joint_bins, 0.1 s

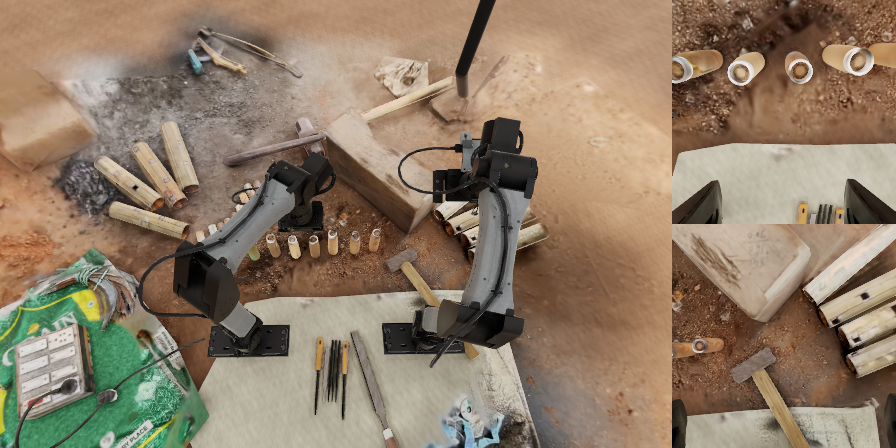R joints -14 76 98 -85 -5 -11, 268 -280 403, 45 -2 -89, -3 -100 0, 98. L joints -33 90 83 -78 -4 -33, 249 80 269, 10 2 -99, 0 -100 -2, 60. Camera -158 -1 1064, 46 0 -89, -2 -100 0

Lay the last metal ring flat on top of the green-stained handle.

128 128 128 128 128 128 255 124 129 131 125 127 124 155
